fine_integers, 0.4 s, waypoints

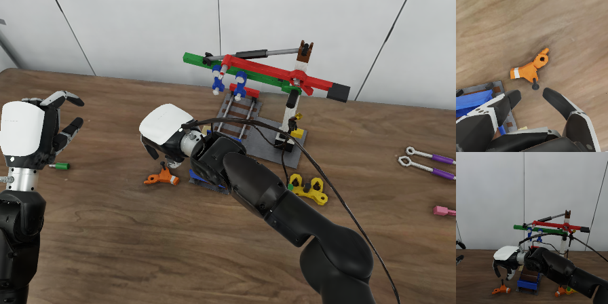R 495 137 71, 0 4 -100, 41 91 4, 26, tips -9 132 178, -6 178 172, -12 129 110, -34 125 105, -51 127 109. L 532 299 172, 67 -45 -59, 62 -9 78, 22, tips 52 135 169, 48 178 163, 41 132 105, 62 128 97, 78 128 96. Camera 170 -50 759, 46 6 -88, 12 -99 -1
49514,13740,7126,-6653,-30623,-616,2586,-876,13162,17797,-567,17846,17221,-1225,12901,11033,-3407,12509,10500,-5077,12690,10887,53159,29927,17177,17999,13119,3928,2190,5212,13456,16911,4775,17812,16273,4074,13184,10531,6221,12832,9713,7780,12785,9576

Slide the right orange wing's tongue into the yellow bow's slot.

49512,14564,6362,-6426,-30789,-811,2256,-885,13126,17806,-567,17846,17221,-1225,12901,11033,-3407,12509,10500,-5077,12690,10887,53166,29947,17172,17995,13124,3929,2718,5199,13514,16896,4764,17777,16265,4074,13184,10531,6221,12832,9712,7780,12785,9576
